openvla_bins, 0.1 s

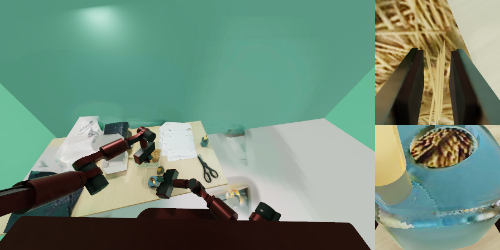R -207 371 824, -82 20 53, 29 -65 70, 59. L -295 271 929, -7 82 57, -43 50 -76, 15. Base. Camera 875, 1 -73 -68

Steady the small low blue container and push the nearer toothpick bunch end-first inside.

128 128 128 128 128 128 50 128 129 128 128 128 128 44 128 128 128
